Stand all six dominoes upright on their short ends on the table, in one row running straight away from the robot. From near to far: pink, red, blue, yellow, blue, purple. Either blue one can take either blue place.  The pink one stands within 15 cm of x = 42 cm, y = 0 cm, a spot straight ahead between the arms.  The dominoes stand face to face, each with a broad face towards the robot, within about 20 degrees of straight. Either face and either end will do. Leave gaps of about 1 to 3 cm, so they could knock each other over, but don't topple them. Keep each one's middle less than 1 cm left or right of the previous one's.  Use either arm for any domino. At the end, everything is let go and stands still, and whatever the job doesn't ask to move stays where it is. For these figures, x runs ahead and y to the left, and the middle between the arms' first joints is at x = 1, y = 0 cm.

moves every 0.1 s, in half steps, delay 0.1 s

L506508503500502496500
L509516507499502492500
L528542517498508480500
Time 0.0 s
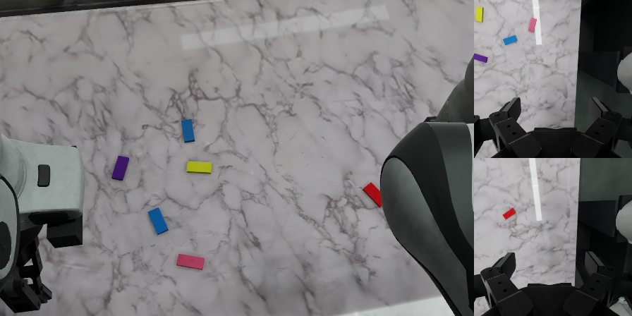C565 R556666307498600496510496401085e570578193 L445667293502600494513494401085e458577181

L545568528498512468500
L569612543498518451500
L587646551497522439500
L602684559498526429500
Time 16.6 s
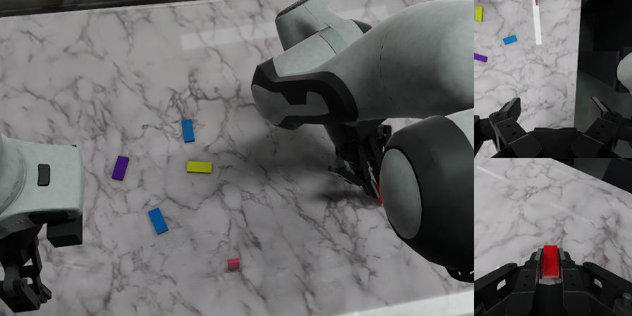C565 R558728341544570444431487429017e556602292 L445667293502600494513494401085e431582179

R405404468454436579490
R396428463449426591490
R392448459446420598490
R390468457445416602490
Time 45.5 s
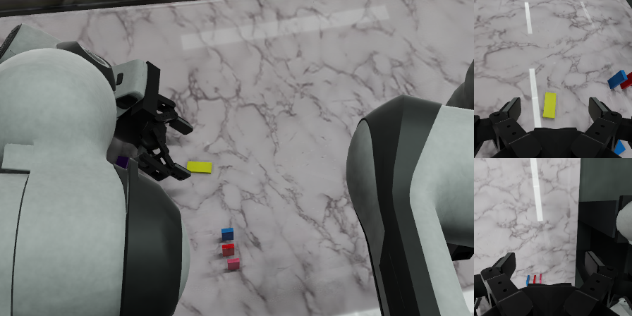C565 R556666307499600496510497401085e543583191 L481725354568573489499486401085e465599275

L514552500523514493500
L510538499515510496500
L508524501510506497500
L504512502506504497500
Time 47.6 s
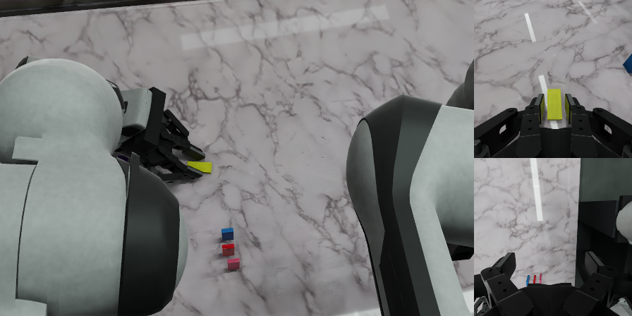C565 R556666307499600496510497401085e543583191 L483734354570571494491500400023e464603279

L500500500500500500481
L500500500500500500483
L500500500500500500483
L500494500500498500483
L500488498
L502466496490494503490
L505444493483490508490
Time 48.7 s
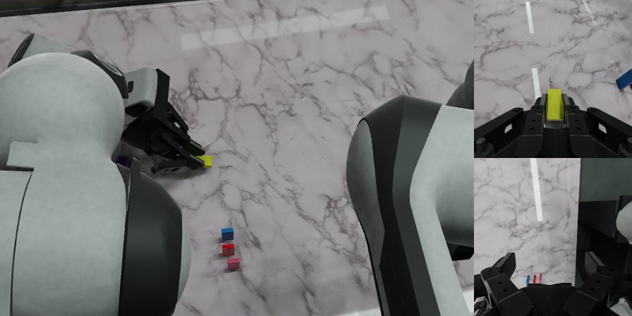C565 R556666307499600496510497401085e543583191 L485724353564576487506478403017e466598274

L524426451411442554490
L522448448410438560490
L513468459432452548490
L509480461433450556490
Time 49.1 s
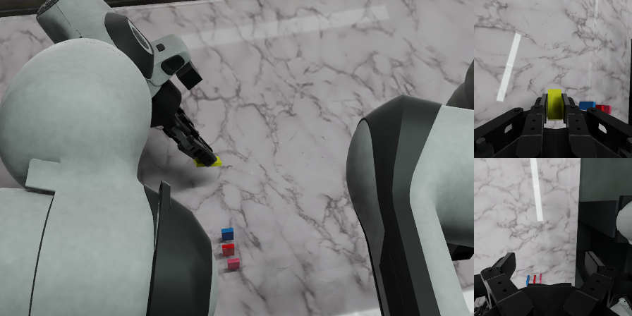C565 R556666307499600496510497401085e543583191 L490715348550581470540448425017e471595270

L507488459426442566490
L507496457420434581490
L513502459421432591490
L515512461426436596490
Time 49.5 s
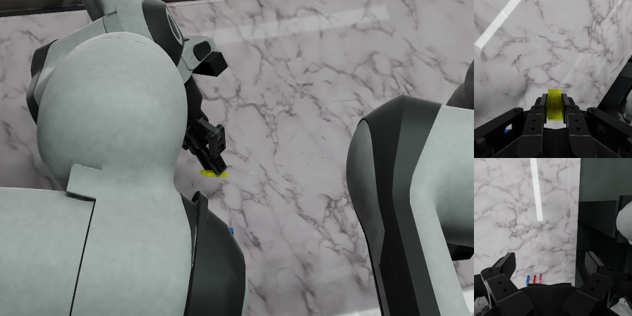C565 R556666307499600496510497401085e543583191 L493714342535581453576446464017e477598271

L513520461432440597490
L506532464445450588490
L500538468454458581490
L493540473466470564490
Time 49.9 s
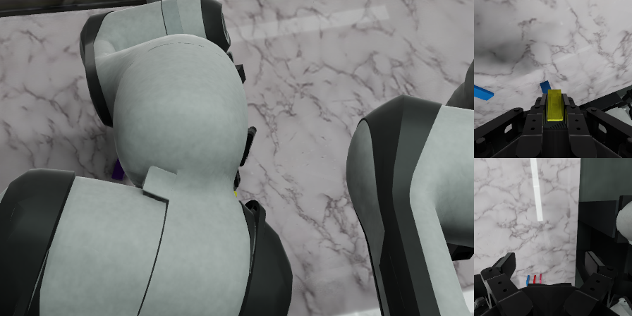C565 R556666307499600497510497401085e543583191 L497718336519575437597477501017e485607275

L491538477476478549490
L488528484484486534490
L486518486489492525490
L487504490492496517490
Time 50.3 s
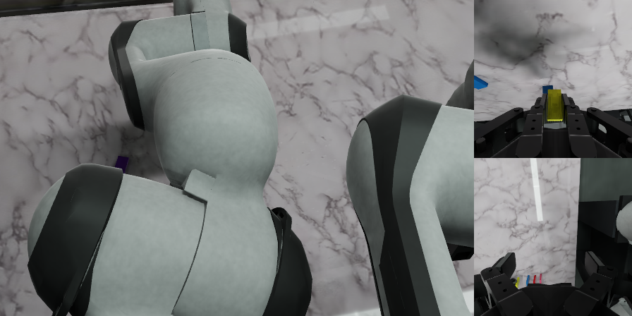C565 R556666307499600497510497401085e543583191 L497726333512572431599494511017e488614278

L489496493494498513490
L491488495497498512490
L492486497497500512490
L492486497497500510490
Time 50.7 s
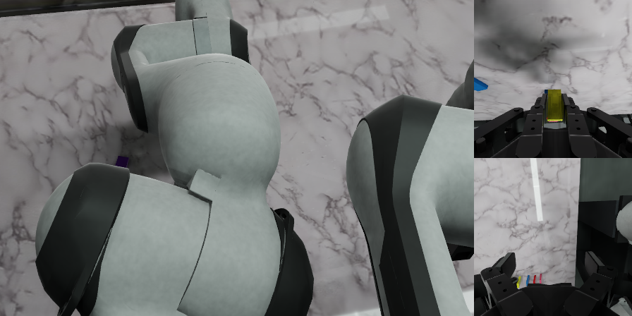C565 R556666307499600497510497401085e543583191 L497728333512571431599495512017e489615278

L493486495497500510490
L491486495497500510490
L491486495497500510490
L493488495497500510490
L494490497497500506490
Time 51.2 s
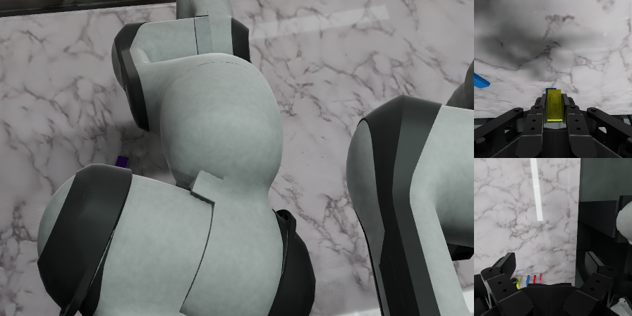C565 R556666307499600497510497401085e543583191 L496727332510571430599498512017e489615278

L496496498
hold
hold
hold
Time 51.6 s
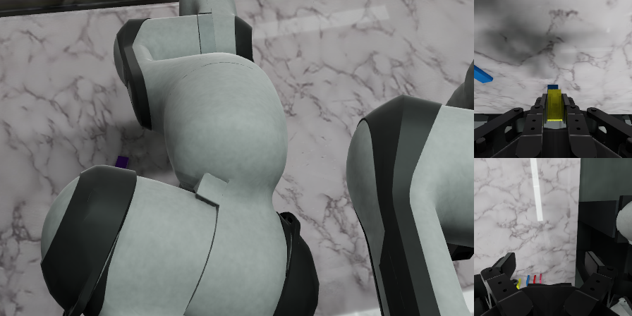C565 R556666307499600497510497401085e543583191 L496726332509571430599500512017e490615278

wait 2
L502512500
L502524498
L502532498
L504536500
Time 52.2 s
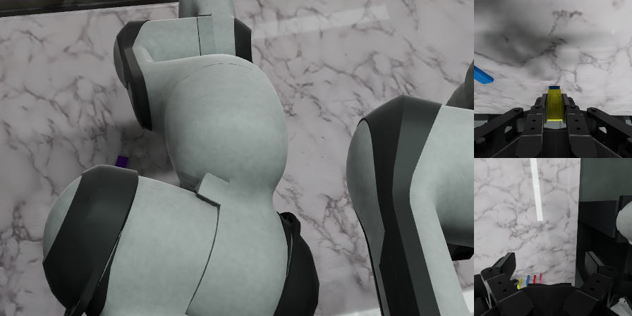C565 R556666307499600497510497401085e543583191 L495728331508570429599501512017e490616278

L506534503
L509530507
L509522509504500497490
L511516511505500495490
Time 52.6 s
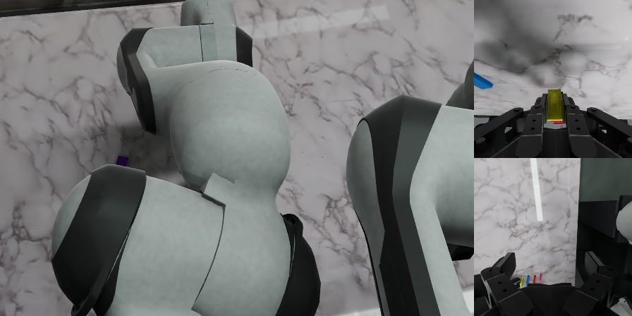C565 R556666307499600497510497401085e543583191 L495730330507569428599503512017e491618279

L511512511507498495490
L509510511507498495490
L509510511505498495490
L509510509505498495490
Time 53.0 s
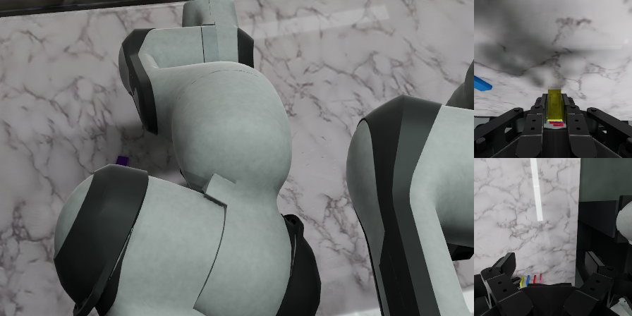C565 R556666307499600497510497401085e543583191 L495731330506569428599503511017e491619279

L509508507505498495490
L507506505503498494490
L506504503
L506504503
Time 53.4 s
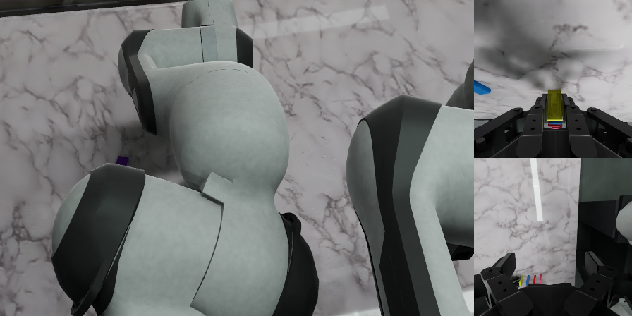C565 R556666307499600497510497401085e543583191 L495732331507570429599501512017e491619279

L506504503
L504504500
L502502500502500498540
L500500498502500498540
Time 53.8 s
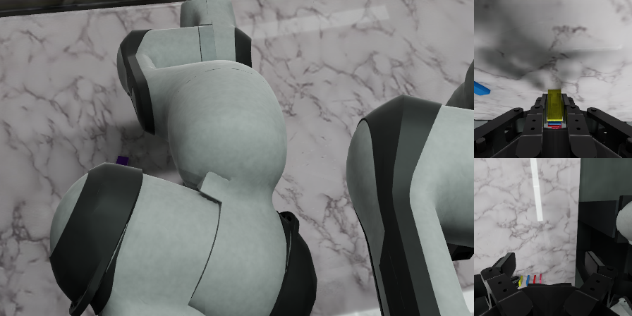C565 R556666307499600497510497401085e543583191 L495732331508570429599501512017e490619279

L500500498502500498540
L499496494500500498540
L497488496500500498540
L497484496500500498540
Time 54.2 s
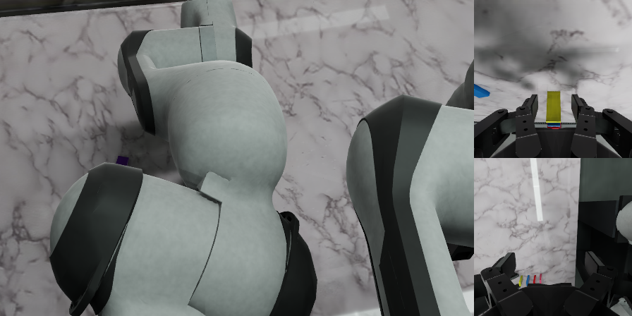C565 R556666307499600497510497401085e543583191 L496732332508571430599501512051e490618279

L496464502500500498533
L495446509500502496525
L490422515501510488516
L484404518500518480508
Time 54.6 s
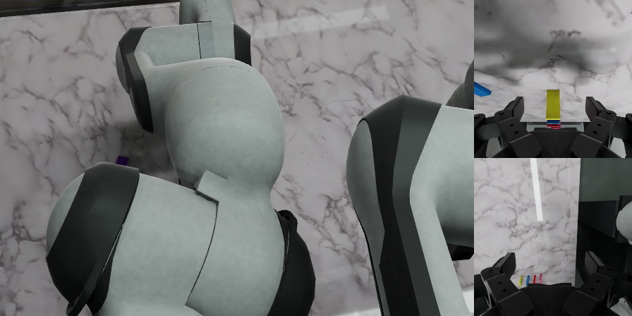C565 R556666307499600497510497401085e543583191 L496729334509572431599498511085e489617279

L471402511502536464500
L461408505504550450500
L454428497506566432500
L449444488508576418500
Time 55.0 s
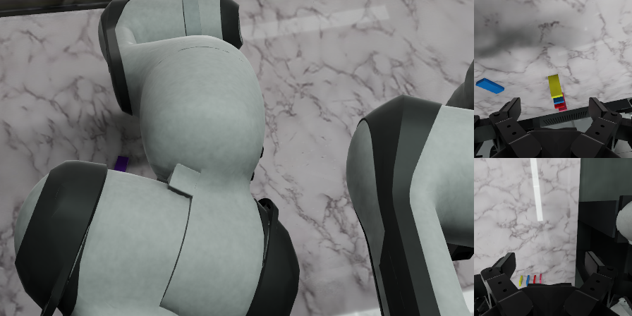C565 R556666307499600497510497401085e543583191 L493719338511573433598479494085e485613279

L446462481511586409500
L445472473514592403500
L443478469518596401500
L446482467522598400500
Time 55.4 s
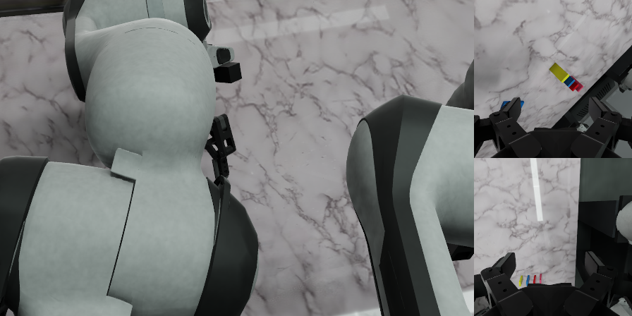C565 R556666307499600497510497401085e543583191 L485715339518572433559438449085e475609280

L447484470526598398500
L447486470530598399500
L447490470532598399500
L447496468534600399500
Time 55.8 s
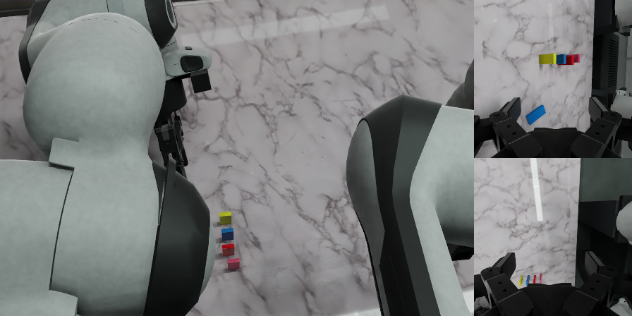C565 R556666307499600497510497401085e543583191 L477715338523571434490434426085e467606280

L450508464536598402500
L452522462535594406500
L459540459534584417500
L465556456531576427500
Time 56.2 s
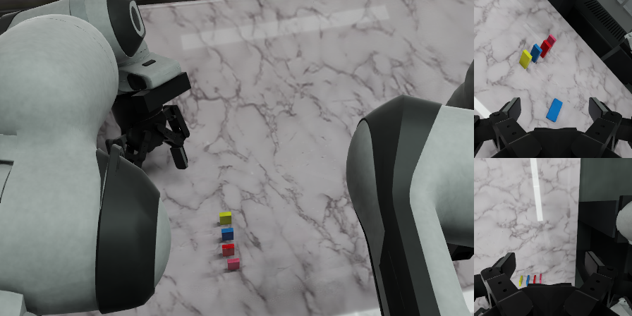C565 R556666307499600497510497401085e543583191 L470719337529571436431469435085e459605280

L475564455523560444500
L483570458517546460500
L490564463511532475500
L494558469506522485500
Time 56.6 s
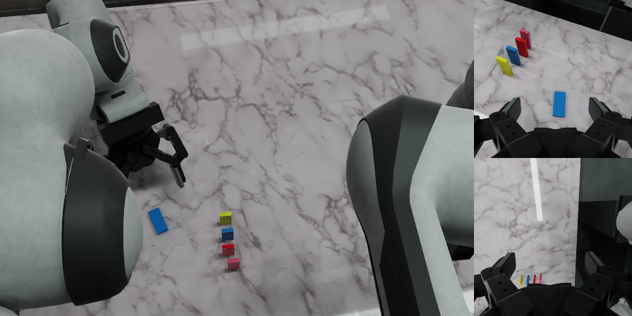C565 R556666307499600497510497401085e543583191 L468728333532571437412497452085e455606281

L495540473503516494500
L492528479500512498500
L492514483500508500500
L490508485500506502500
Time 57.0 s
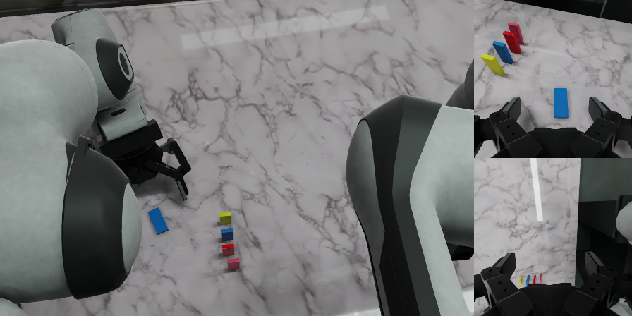C565 R556666307499600497510497401085e543583191 L468733331532571437410501456085e454608282

L490504485500506502500
L490504483498506502500
L490504483498506502500
L490504483498506502500
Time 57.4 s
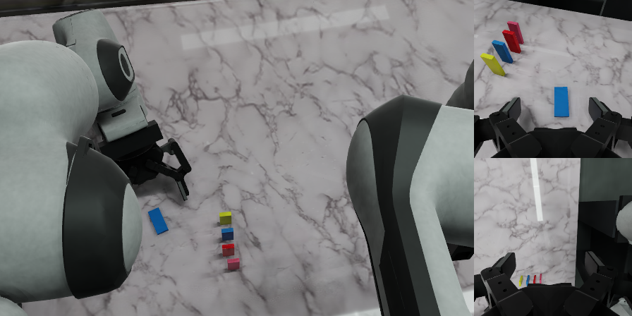C565 R556666307499600497510497401085e543583191 L468734331531571437410501457085e454608283

L490502485
L493500489
L497498494
L498496498
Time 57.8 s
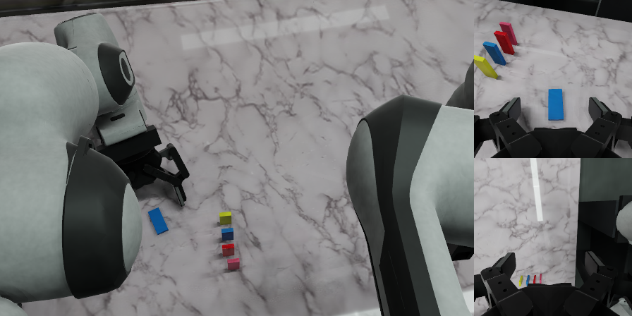C565 R556666307499600497510497401085e543583191 L467734329530570435409500458085e454608283

L500496500
L500496500
L500496500
L500496500
L500496500
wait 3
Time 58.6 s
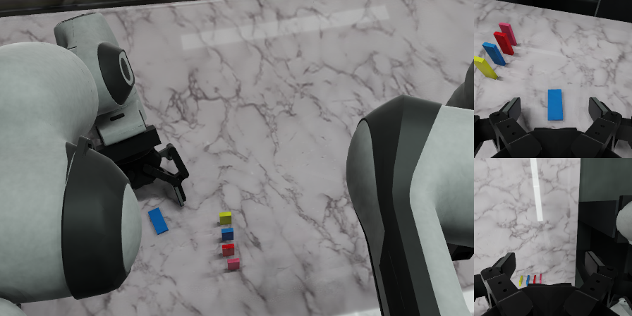C565 R556666307499600497510497401085e543583191 L467734329530571436409500459085e454608282

hold
hold
L500500500500500500460
L500500500500500500460
L500500500500500500460
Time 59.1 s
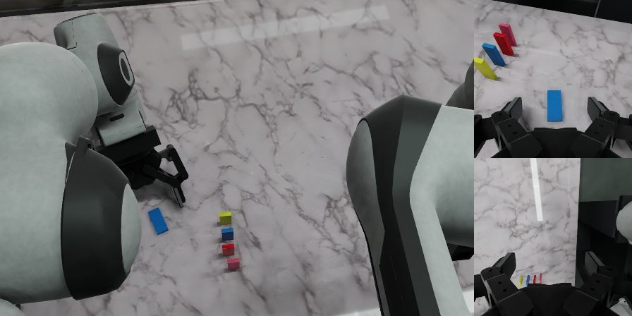C565 R556666307499600496510497401085e543583191 L467734329530570435409500459077e454607282

L500500500500500500460
L500500500500500500460
L500500500500500500460
L500500500500500500460
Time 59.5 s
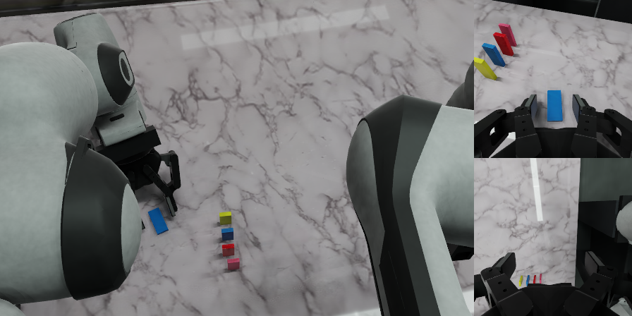C565 R556666307499600496510497401085e543583191 L467734329530570435409500459041e454607282

L500500500500500500463
L500500500500500500472
L500500500500500500481
L502502500500500500482
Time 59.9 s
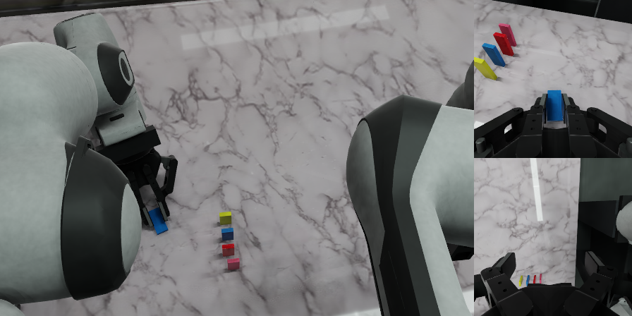C565 R556666307499600496510497401085e543583191 L467734329530570435409500459018e454607282

L500502500500500500482
L500496500500498502482
L500488502
L504468502497490510490
L507448505492484517490
L517424506484466536490
L526406505476452551490
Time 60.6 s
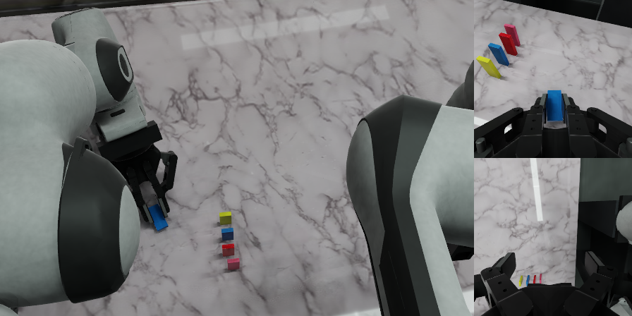C565 R556666307499600496510497401085e543583191 L468729330530571437412494452018e455605280

L537406508470436569490
L543412511464424582490
L548434516461414592490
L552452520460406600490
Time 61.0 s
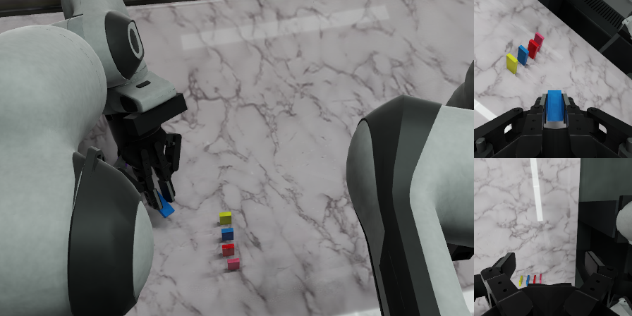C565 R556666307499600496510497401085e543583191 L472718332525573436438462432018e459600277

L555472525459400604490
L555486527462400602490
L542494523471424575490
L541502525471422577490
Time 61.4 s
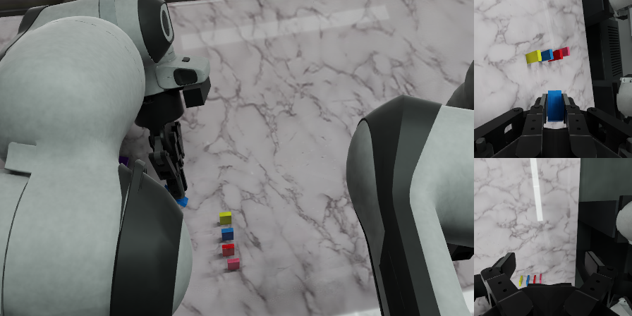C565 R556666307499600496510497401085e543583191 L479713334519574435507433426018e466600276

L543504527469414587490
L549506530468402601490
L556508533469402605490
L547508528476428580490
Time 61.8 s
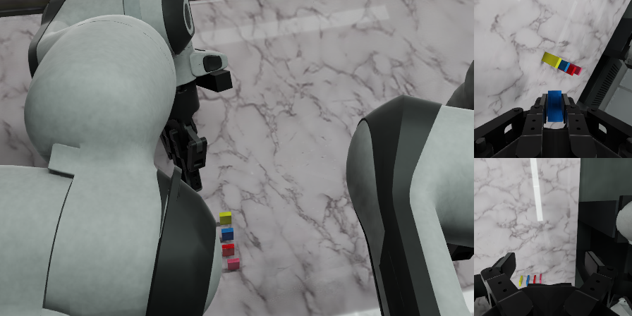C565 R556666307499600496510497401085e543583191 L484713336516573434565442452018e472604278

L547516526479430578490
L546522524478426582490
L544534517478426580490
L543544513481434572490
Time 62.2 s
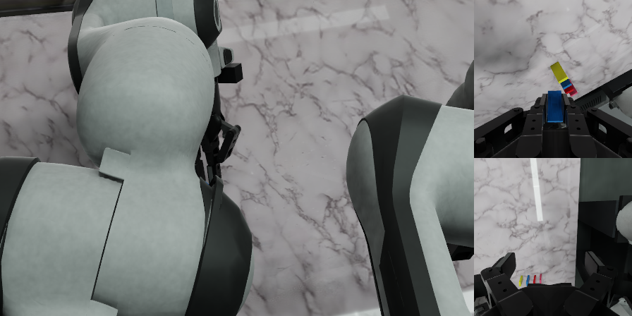C565 R556666307499600496510497401085e543583191 L490715339512573432595472486018e477609279

L537550508485450557490
L530550504487464543490
L524542503491476527490
L518536502494484517490
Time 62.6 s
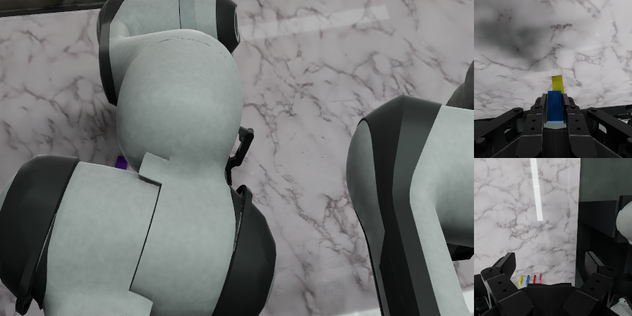C565 R556666307499600496510497401085e543583191 L493723338509571431600495508018e481614281

L515524506497490512490
L513518510499494508490
L515512512500496504490
L517510512
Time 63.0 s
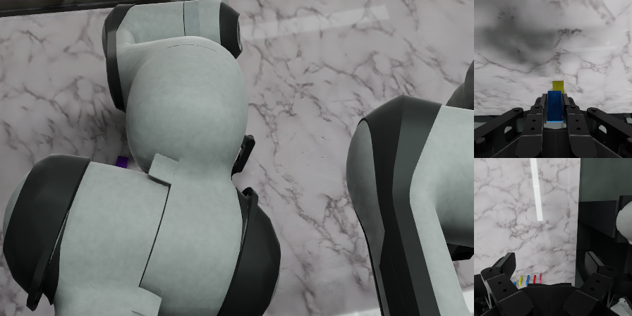C565 R556666307499600496510497401085e543583191 L493725337509571430599499511018e482616282

L517510512
L517510512
L517510512
L515510512
L513510510
L509506507
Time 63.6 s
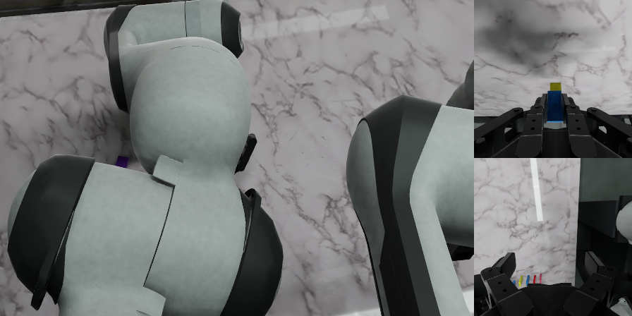C565 R556666307499600496510497401085e543583191 L494726338509571430599499512018e483617282

L504502502
hold
L496494498
L497492496
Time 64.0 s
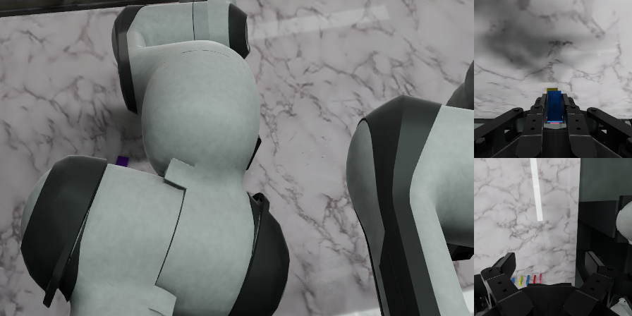C565 R556666307499600496510497401085e543583191 L495727339508571430599500512018e484619283

L498492496
L500496496
L500496498
L500498498
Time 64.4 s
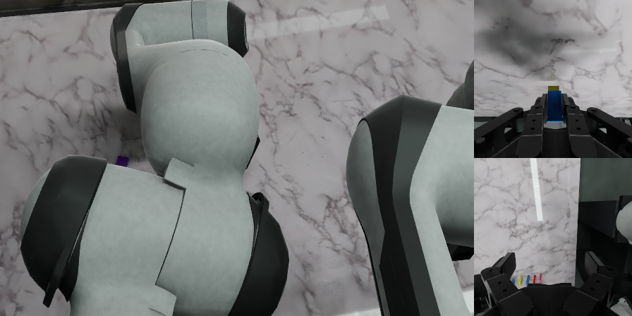C565 R556666307499600496510497401085e543583191 L495727339508571430599500512018e484620283

hold
L500510498
L500524496
L502532496
L502540496
L502540498
L502536502
L501528506
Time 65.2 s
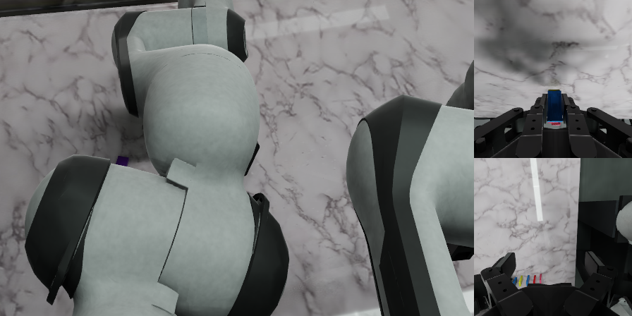C565 R556666307499600496510497401085e543583191 L495730337509569428599501512018e484621283

L501522510
L503516510506500499490
L503516510506500499490
L503516510506502499490
L503516510
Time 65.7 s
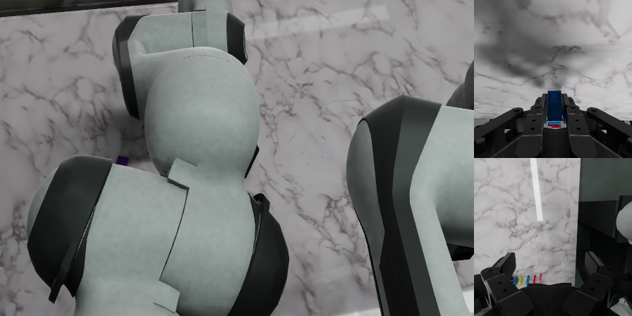C565 R556666307499600496510497401085e543583191 L495731337509569429599501513018e484622284

L501512508
L500510504
L498506502
L498506502
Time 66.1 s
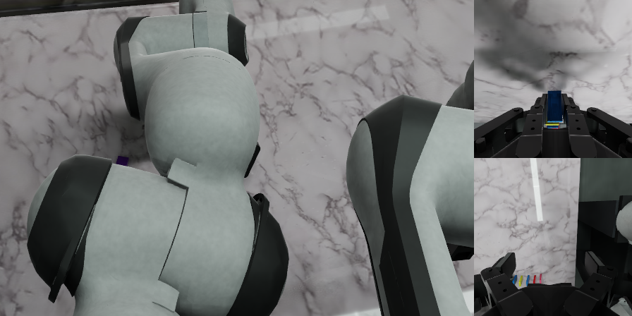C565 R556666307499600496510497401085e543583191 L495732338509570429599500513018e484622284

L498504502502502500540
L498500500502502500540
L500500500502502500540
L498494496500502500540
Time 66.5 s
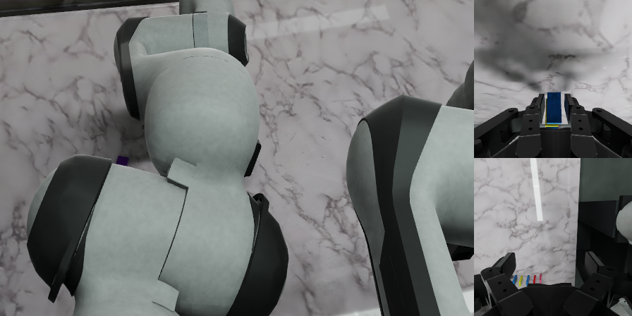C565 R556666307499600496510497401085e543583191 L496733338509571430599500513035e484622284

L497488496498500500540
L494482497498500500540
L493462505498502500533
L493442511498504500524
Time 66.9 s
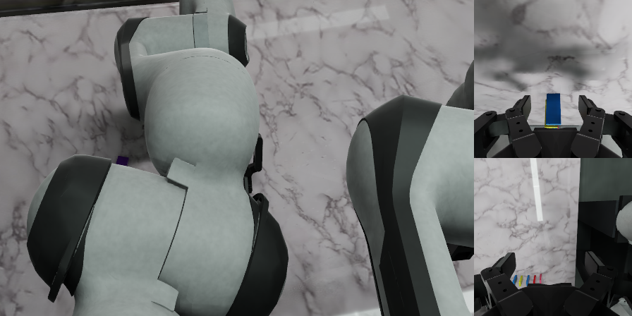C565 R556666307499600496510497401085e543583191 L496733339509571431599499513069e484622284

L488418519499514492516
L480398520498522484507
L467398520500542468500
L457404521500556454500
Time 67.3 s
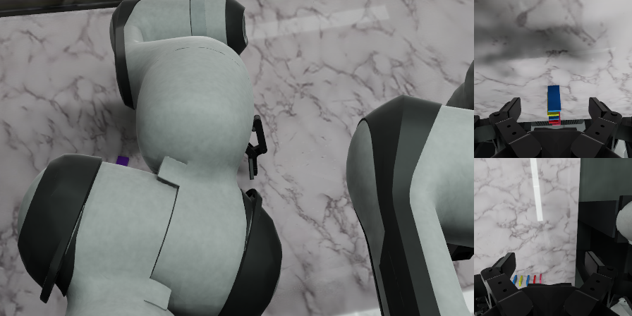C565 R556666307499600496510497401085e543583191 L494724344508573432600491503085e481620284

L446424518501576438500
L440442515501588428500
L436458510500600419500
L435468508498606415500
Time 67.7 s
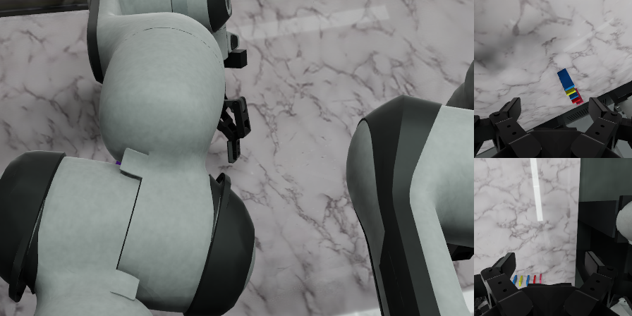C565 R556666307499600496510497401085e543583191 L486717349505573432583459463085e475619286

L435474508497612411500
L434478510495614409500
L432480510493616408500
L432484512493616408500
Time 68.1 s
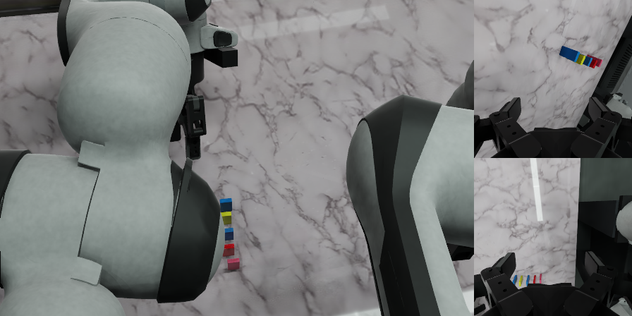C565 R556666307499600496510497401085e543583191 L476715351501573432523434429085e469620288

L432486512489616408500
L432488512487616408500
L432492512485614410500
L432498512485614410500
